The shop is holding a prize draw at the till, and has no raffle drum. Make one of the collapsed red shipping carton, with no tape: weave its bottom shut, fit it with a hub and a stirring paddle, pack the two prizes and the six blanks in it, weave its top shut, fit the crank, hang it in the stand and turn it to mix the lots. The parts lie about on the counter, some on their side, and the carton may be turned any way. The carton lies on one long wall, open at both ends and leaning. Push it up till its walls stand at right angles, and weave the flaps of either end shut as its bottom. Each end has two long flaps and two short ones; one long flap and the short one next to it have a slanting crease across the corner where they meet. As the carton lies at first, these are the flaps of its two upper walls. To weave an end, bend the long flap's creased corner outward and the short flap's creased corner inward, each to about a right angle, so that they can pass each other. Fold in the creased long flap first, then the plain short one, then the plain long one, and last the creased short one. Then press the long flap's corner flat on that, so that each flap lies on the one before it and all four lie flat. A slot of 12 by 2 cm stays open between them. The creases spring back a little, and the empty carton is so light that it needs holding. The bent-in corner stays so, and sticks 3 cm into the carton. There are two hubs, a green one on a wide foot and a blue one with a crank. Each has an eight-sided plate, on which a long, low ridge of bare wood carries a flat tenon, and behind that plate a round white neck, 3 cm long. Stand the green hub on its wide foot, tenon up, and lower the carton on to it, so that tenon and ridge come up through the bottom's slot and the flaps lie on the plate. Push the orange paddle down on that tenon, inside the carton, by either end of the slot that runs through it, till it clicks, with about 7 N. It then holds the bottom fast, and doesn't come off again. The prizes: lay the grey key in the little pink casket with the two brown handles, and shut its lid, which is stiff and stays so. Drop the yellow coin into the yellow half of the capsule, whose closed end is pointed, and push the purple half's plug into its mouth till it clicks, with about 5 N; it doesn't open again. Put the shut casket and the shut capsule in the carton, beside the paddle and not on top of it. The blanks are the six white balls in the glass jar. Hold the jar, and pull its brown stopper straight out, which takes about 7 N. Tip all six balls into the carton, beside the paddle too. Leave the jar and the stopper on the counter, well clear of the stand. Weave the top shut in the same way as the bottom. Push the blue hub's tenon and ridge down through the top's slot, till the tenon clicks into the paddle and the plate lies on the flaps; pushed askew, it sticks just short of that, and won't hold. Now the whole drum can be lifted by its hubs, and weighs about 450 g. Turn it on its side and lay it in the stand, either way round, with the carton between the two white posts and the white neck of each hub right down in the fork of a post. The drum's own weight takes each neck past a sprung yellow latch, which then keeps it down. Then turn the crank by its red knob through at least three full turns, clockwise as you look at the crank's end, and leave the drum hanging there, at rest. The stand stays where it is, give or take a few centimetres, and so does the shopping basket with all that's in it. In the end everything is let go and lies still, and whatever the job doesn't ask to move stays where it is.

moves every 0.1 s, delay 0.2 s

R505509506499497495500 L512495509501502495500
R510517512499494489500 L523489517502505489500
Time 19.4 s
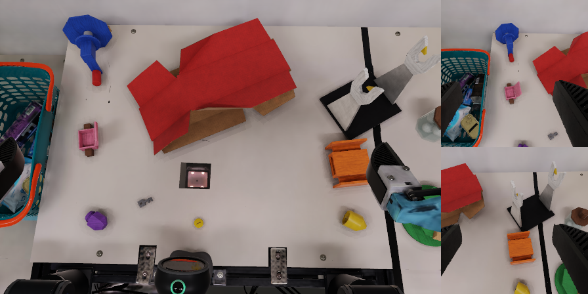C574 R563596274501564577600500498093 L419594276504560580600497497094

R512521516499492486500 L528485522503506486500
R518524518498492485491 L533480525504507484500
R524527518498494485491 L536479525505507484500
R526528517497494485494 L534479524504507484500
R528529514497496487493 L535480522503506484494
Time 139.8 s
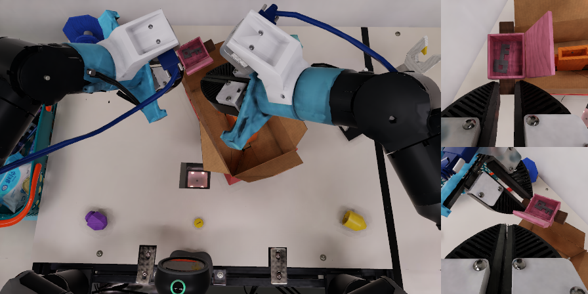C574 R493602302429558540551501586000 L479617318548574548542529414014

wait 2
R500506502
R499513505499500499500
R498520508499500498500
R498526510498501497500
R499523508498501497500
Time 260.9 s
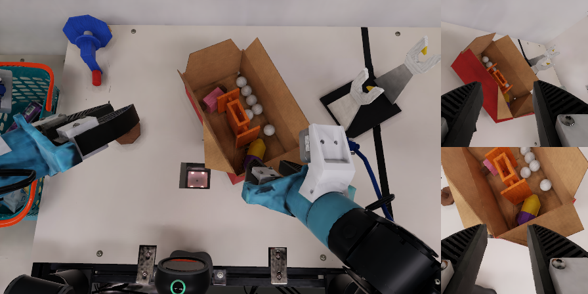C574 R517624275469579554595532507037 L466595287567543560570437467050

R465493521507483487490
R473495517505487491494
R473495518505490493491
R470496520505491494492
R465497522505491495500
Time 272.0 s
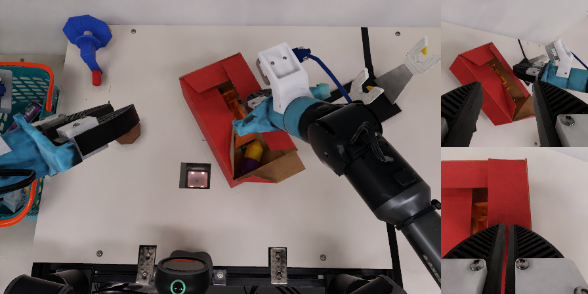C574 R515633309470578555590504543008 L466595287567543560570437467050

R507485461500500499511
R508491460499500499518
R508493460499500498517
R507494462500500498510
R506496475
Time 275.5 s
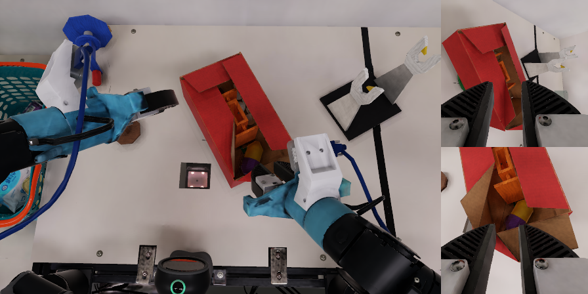C574 R519633276469577556595523521023 L478612299564558550569428496027

R498504501 L520519521489496498495
R498503500500499499514 L521521522488496499492
R498501498501497498514 L523522523487496498492
R498499498501497498508 L521519520488496499495
R503487493503495496500 L521523518487497499490
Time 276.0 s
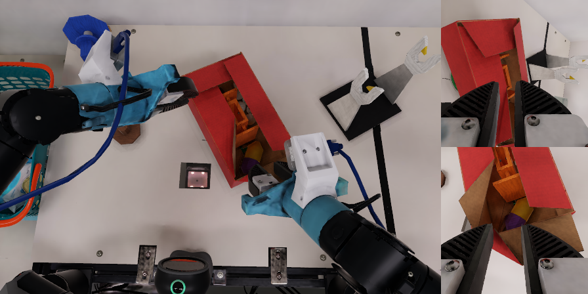C574 R518635276470578554595522521031 L485621307562566543567427513013

R507477488503493495500 L522523517486497499491
R509472487504493495500 L521522516487497499500
R514473488505492495491 L514514508492499499500
R516478489505492495491 L508506502496500500500
R517482491505492495495 L505500499
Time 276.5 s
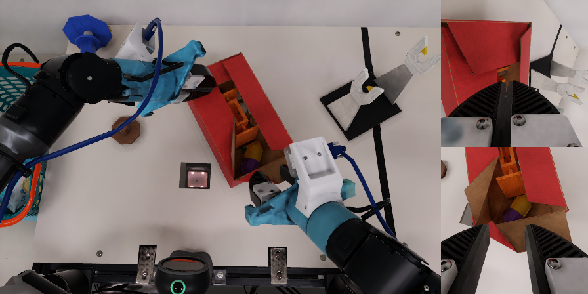C574 R520631273470579554594516529034 L493631315561571535565430531000

R515486493504493496483 L504498499
R514489495503494497483 L503500498
R512491497503495498490 L503501498
R511492497503496498500 L503501498
R510493497503496498500 L502501499
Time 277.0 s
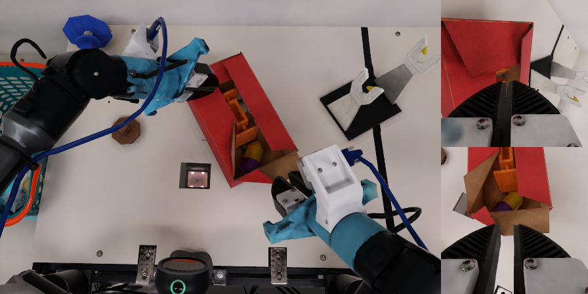C574 R525627270471579554592507539011 L494632316561572534564430532000

R511495497503496498500
R510496497502496498500
R507497497
R504497497
R503497497
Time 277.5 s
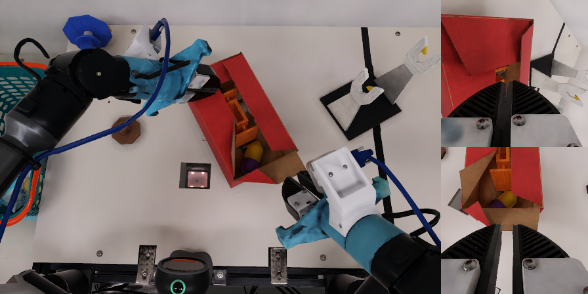C574 R529626270470579554589503545011 L495632315561572533565431532000

R503497497
R503497498
R502498498
hold
hold
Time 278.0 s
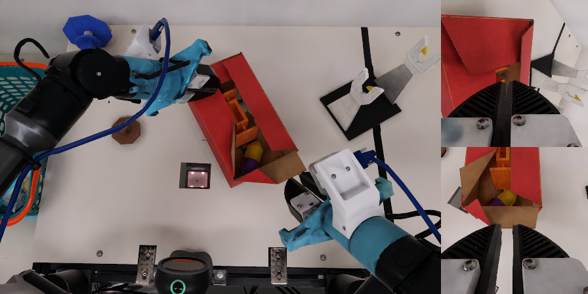C574 R529626269470579554589503546011 L495632315561572533565431532000

hold
hold
R501512493500501501500 L501514502
R503525486 L502529504500501500500
R500531493500502501490 L503535504
R496530505501502501490 L502535504
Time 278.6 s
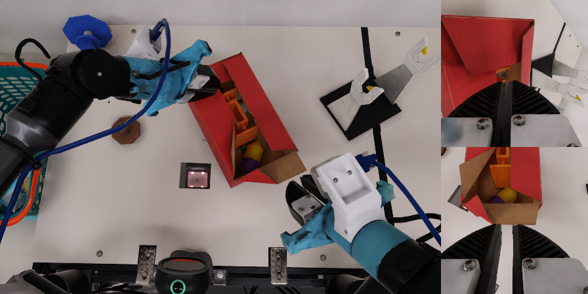C574 R530628267470579554589503545010 L495633315561572533565431532000

R490525516 L500521504
R487524521 L499509504
R486507527 L498506503
R484489530 L498506502
R483475533 L498506502
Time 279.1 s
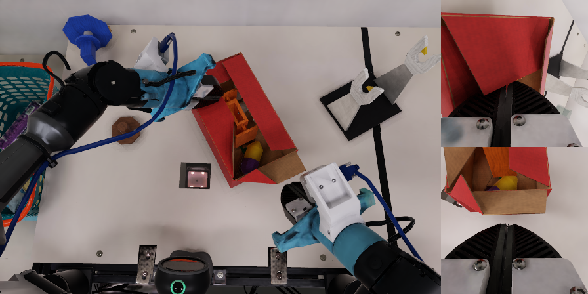C574 R529639269470578555590504543000 L496642316562572532565431530000

R481467535502498501500 L497506501
R486476526 L498505500
R487485527 L499503500
R487494532 L499503499
R486501534 L499503499
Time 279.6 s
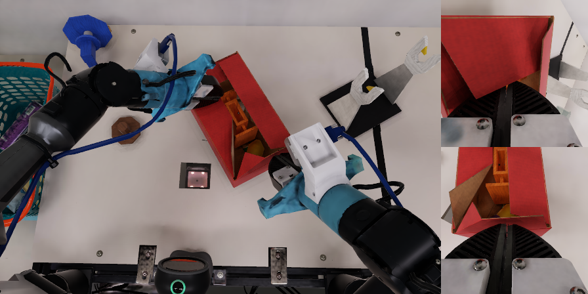C574 R523632280470578554590504544000 L496642316562572533565430531000

R486507534502500501500 L499503499
R488514527503500502500 L499503499
R490519521503500502500 L499502499
R491525515 L499502498
R493529511 L500502498
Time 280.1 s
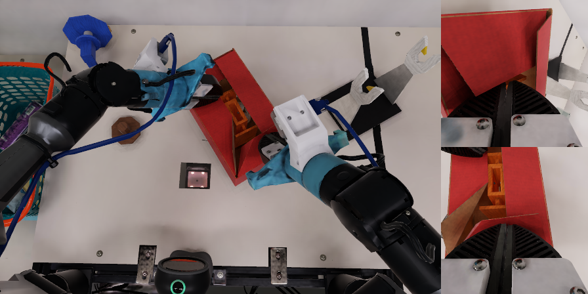C574 R519635290470579554590503544000 L496643317562571533564430531000

R496522507 L500502498
R498515504 L500502498
R499495500 L500502498
R500482497 L500502498
R500473495 L500502498
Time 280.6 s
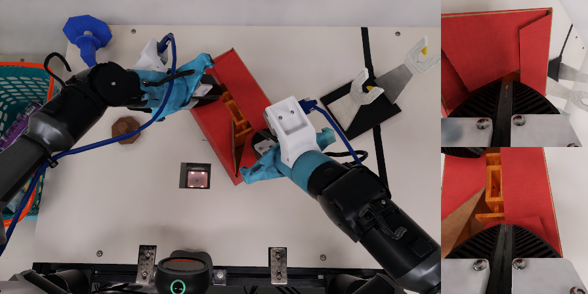C574 R517640293469577556589504545000 L496643317562571533564430531000

R500475497 L500502498
R499475498 L500502499
R499478498 L500501499
R499478498
R499480499
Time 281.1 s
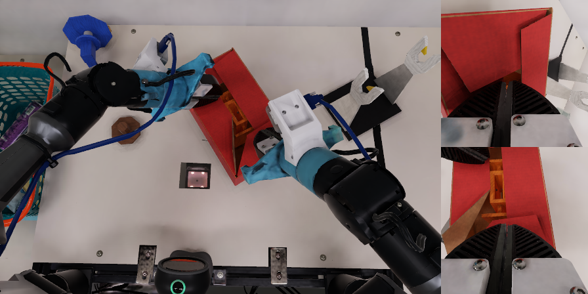C574 R518633291470579554590504544000 L496643317562571533564430531000

R499482500
R499484500
R499485500
R499486500
R499486501
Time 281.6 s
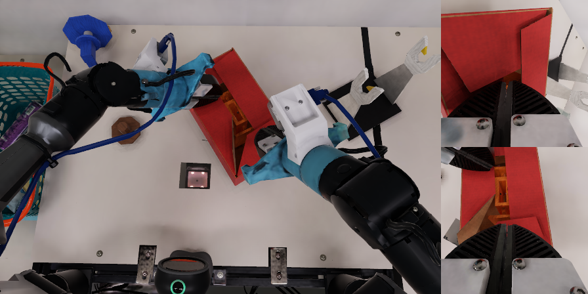C574 R518628290470579554590504544000 L496643317562571533564430531000

R499488501
R499490502
R499492502
R499493502
R499494502
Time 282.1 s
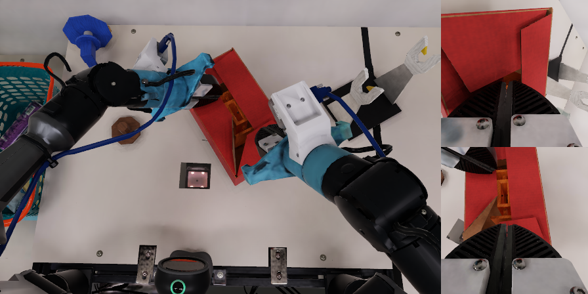C574 R517625290470579554590504544000 L496643317562571533564430531000

R499494502
R499495502
R500497501
hold
hold
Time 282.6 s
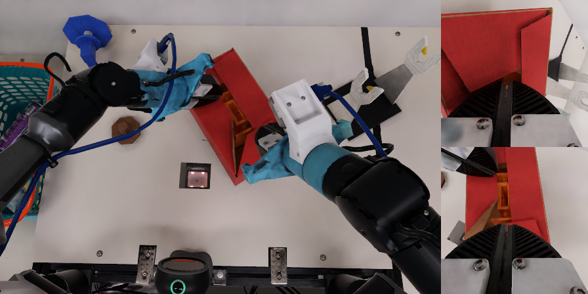C574 R517624290470578555590504544000 L496643317562571533564430531000

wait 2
R485498498500498499500
R471497495500496498500
R461497494499495498500
R459505492499496497500
R459511489498497497500
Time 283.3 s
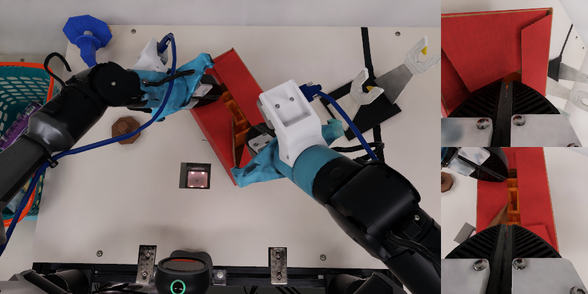C574 R511622289468577555588503547000 L496643317562571533564430531000

R463513488498498497500
R471523490
R477532491
R492535497
R504535501
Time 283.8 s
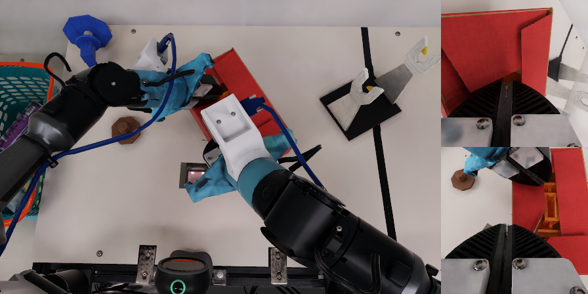C574 R496625285467578553586501551000 L496643317562571533564430531000

R520524506
R531512509
R535508509
R534511507
R525520504
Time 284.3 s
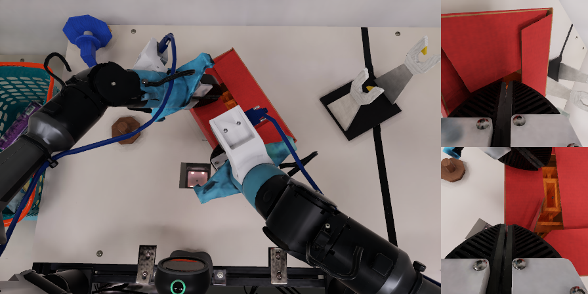C574 R501633286469579553587501550000 L496643317562571533564430531000

R519527502
R510530500
R505531499
R502522499
R503516498
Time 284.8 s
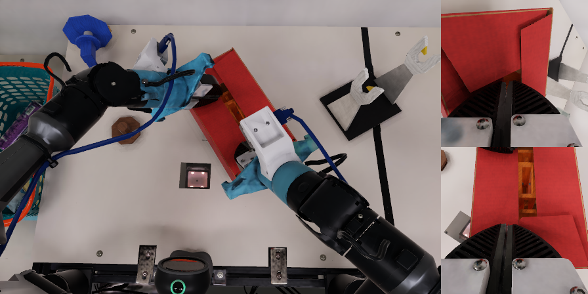C574 R509640288468578553586501551000 L496643317562571533564430531000

R506497497 L494483496
R509480495498501498500 L487466493
R511465494498501498500 L482451490
R509454495 L481436493503499499500
R506468496 L488441503506497496500
